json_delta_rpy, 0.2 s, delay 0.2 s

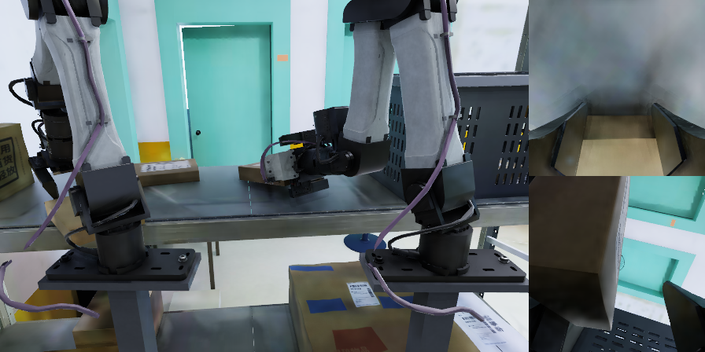R 365 -64 69, 85 45 -28, 22 19 96, 86. L 259 455 17, 23 22 -95, 72 -69 2, 67. Camera -415 8 285, 95 3 -31, 3 -100 -1

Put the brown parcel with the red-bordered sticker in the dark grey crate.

{"right": {"grip": 1.00}, "left": {"position": {"x": -0.1, "y": 0.5, "z": 0.9}, "rotation": {"roll": 0.1, "pitch": 0.0, "yaw": -0.1}, "grip": 0.77}}
